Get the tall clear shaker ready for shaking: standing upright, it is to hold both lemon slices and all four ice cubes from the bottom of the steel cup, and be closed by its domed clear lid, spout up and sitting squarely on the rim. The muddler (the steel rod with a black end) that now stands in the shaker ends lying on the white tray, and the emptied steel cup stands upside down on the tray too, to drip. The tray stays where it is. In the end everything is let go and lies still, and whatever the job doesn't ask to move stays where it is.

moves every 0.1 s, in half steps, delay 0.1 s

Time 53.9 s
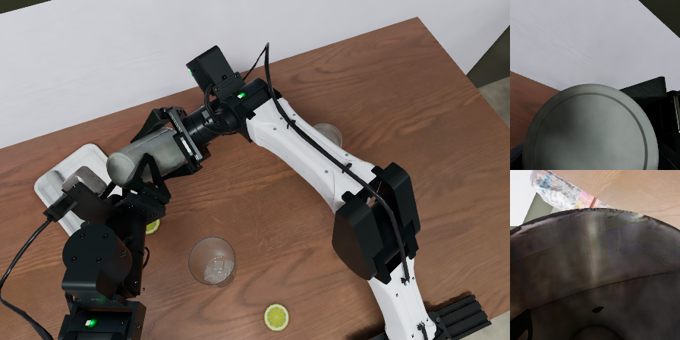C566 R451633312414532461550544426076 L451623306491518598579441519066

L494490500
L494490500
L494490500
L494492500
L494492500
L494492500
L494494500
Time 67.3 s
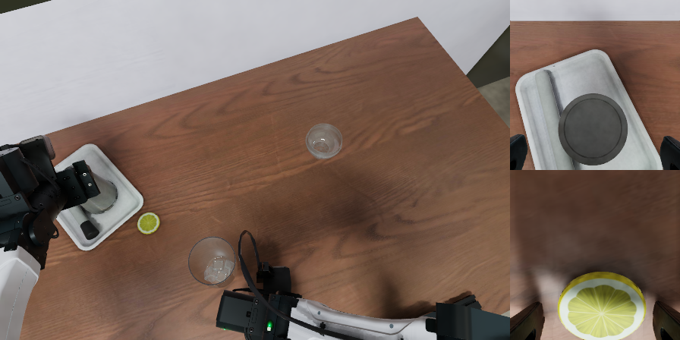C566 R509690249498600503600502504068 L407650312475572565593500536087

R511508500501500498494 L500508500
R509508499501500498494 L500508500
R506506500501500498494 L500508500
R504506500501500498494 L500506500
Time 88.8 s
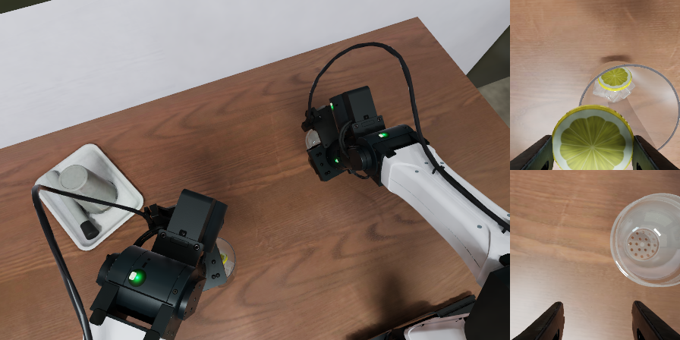C566 R534662328478590539587500550044 L475644269493597522595500531050

R496494533505500504500 L516500502506516502500
R495494530505500504500 L513500499504514501500
R495494528 L511500500504512501500
R496496526 L511500500504512501500
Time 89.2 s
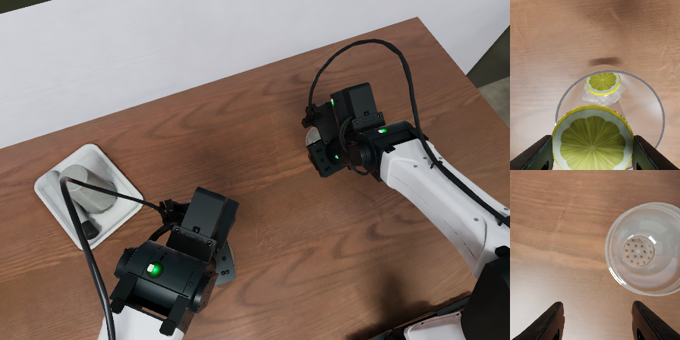C566 R534662330478589539587500550044 L478646272495597523596499526050

R498496527 L511498498504512501500
R495494528 L511498498504512501500
R496494526 L506494496504510501500
R495494524 L503490493503508503500
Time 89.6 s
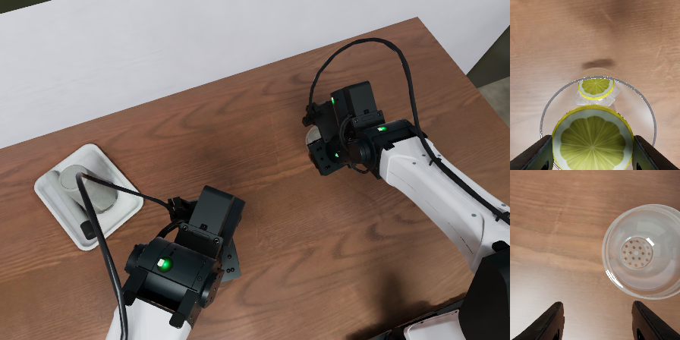C566 R534662331478589539587500549044 L480648273496597523597499523050

R496494522 L499488491504508501500
R496494522 L499486491504506501500
R496494522 L498486493504506501500
R496496516 L498486493504506501500
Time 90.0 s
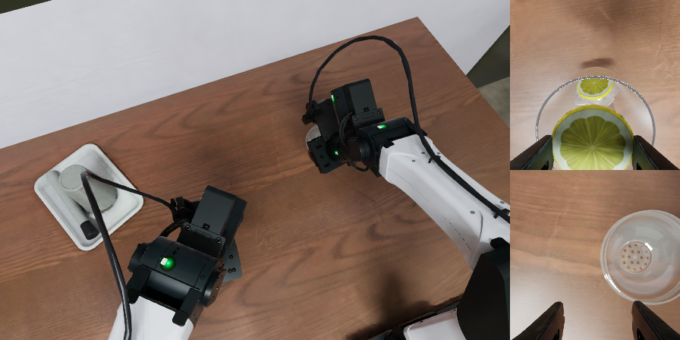C566 R534662333478589540587500549044 L480649273496597523597499522050

R497496507 L498486493504506501500
R499498504 L498486493
L498484495
L497484497
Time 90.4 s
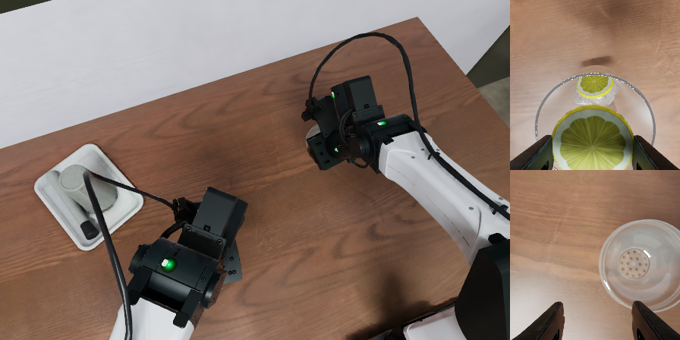C566 R533662334477588540587500550044 L480649272496597523598500520050

L496490499
L496496499
hold
hold
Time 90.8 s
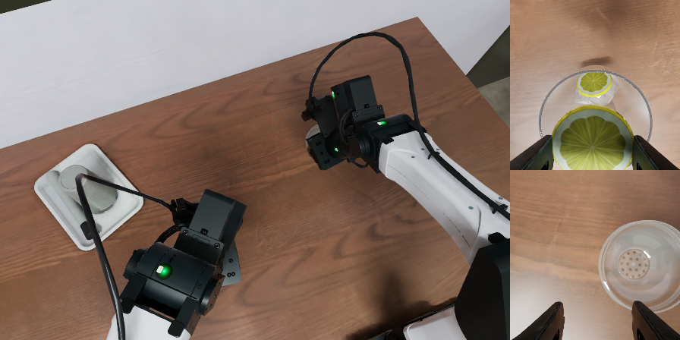C566 R533662334477588540587500550044 L480647272496597524598499519050

L499502504
L500506506
L502510507
L501514509
L501524509
L502530507
L500530504
L500526504
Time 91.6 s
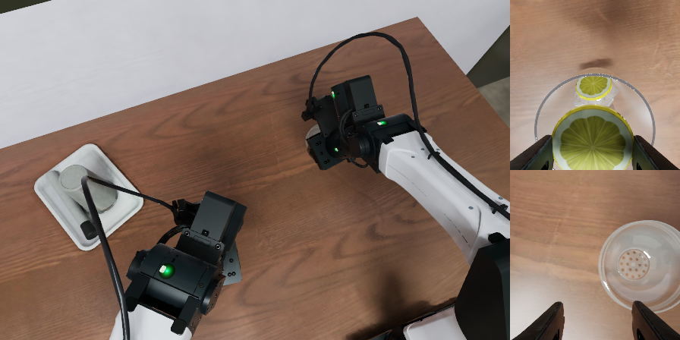C566 R533662334477588540587500550044 L480650272496597525598499519050

L502526507
L502526505
L500528504
L500528504
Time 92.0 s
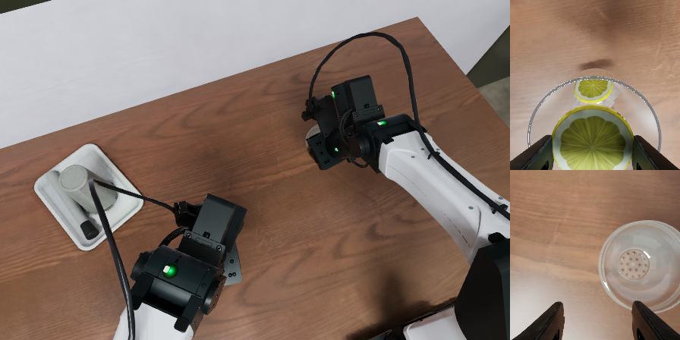C566 R533662334477588540587500550044 L480652272496597525598499519050

L500522504499498502514
L500516504499498502506
L500512504
L500512504
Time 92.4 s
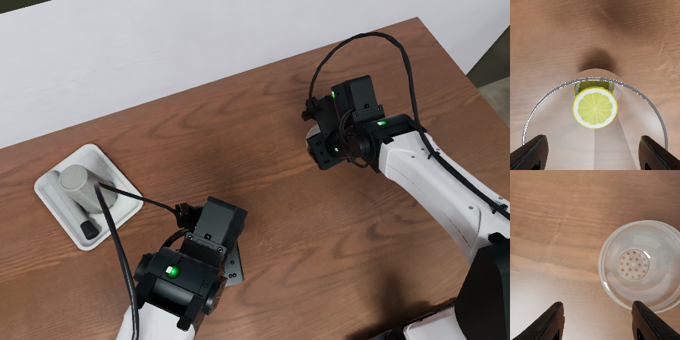C566 R533662334477588540587500550044 L480654272496597525598499519058

L500512504
L501512503
L501510503
L501510503
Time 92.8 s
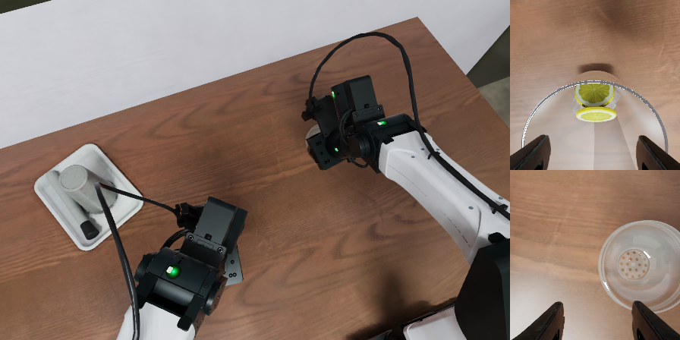C566 R533662334477588540587500550044 L480654273496597526598499519057

L502508501
hold
hold
hold
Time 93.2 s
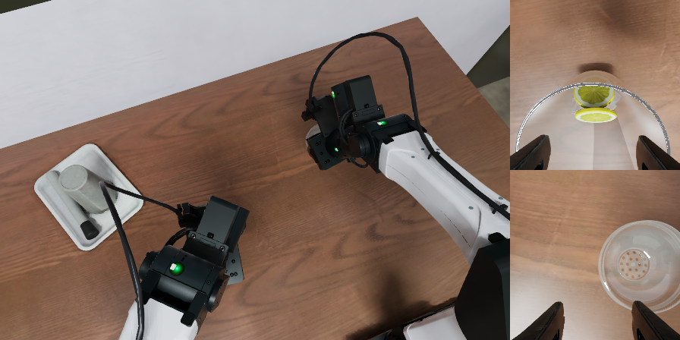C566 R533662334477588540587500550043 L480655273495597525598500520057

hold
R493518519 L502482507503500499500
R487536538502498501500 L505462515506500496500
R488552536 L506448513506502496500
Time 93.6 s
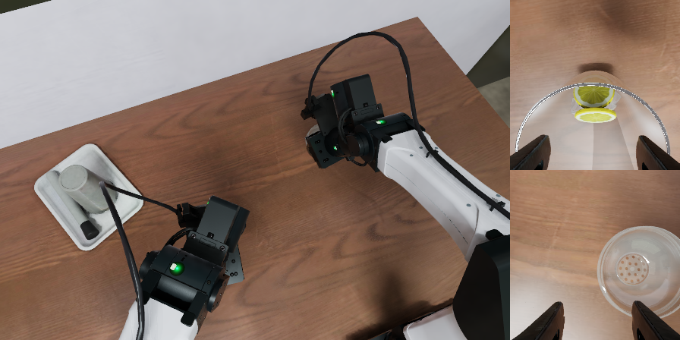C566 R533663337476588542587500550043 L480655273495597525598500520057

R491558522 L504436512508502497500
R494544510 L503426510
R497534501 L502422507505500498500
R498528493 L503422510506500496500
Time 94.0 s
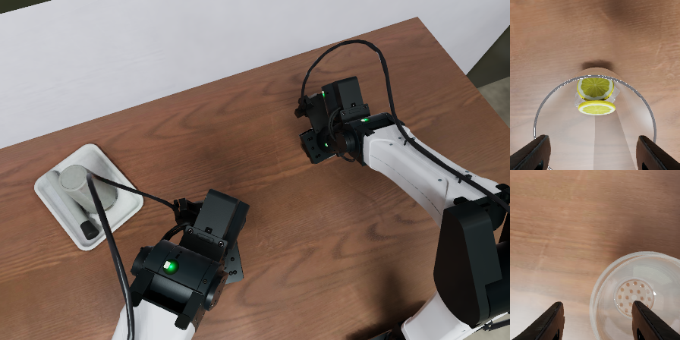C566 R531670342476587542587500550043 L480648273495597524598500520057

R501522487 L504446512505502498500
R502524484494496498500 L503458510
R503524482493496497500 L500462504
R503526482493498497500 L500456504
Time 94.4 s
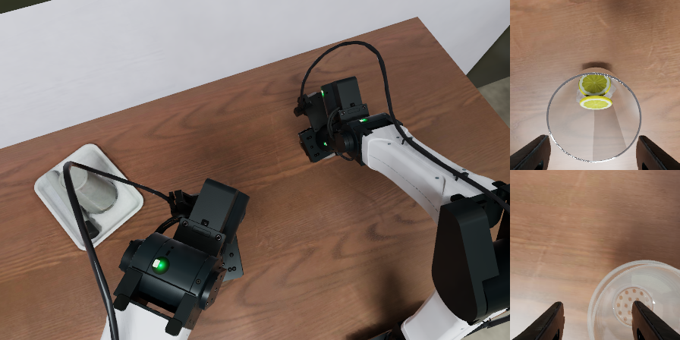C566 R531670343475586544587499550043 L480641273495597524598500520057

R503526482493498497500 L500456506503500497500
R503524482493498497500 L500460504
R503522482494498498500 L500464504
R503522482494498498500 L500466504
